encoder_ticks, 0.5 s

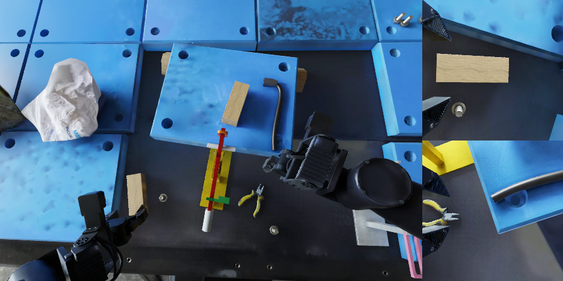R joints -10 -49 56 -118 -119 6 -75, 230 -149 119, 0 5 -100, -44 -90 -4, 42. L joints 38 63 -40 -116 72 -8 45, 97 302 53, 34 7 -94, 22 -98 0, 80. Camera 161 19 764, 24 4 -97, 4 -100 -4
1930,1495,2682,709,694,2117,1200,42,2480,2763,1588,729,2862,1957,2563,80

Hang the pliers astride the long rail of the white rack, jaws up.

1991,1586,2722,844,763,2035,1265,42,2480,2763,1588,729,2862,1957,2563,80
